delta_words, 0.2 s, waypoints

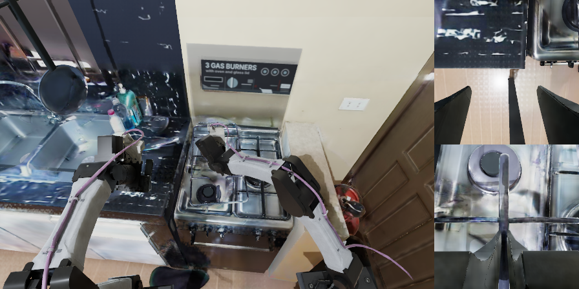R -23 747 611, -2 55 84, 100 -1 3, 6. L -283 632 400, 5 82 57, 100 1 -10, 75. Camera 821, -2 74 68, 100 3 0

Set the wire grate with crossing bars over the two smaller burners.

R left 39 up 31 away 17 tipaway 8 cw 5 tipleft 6 close 6 L right 0 tipaway 0 open 1
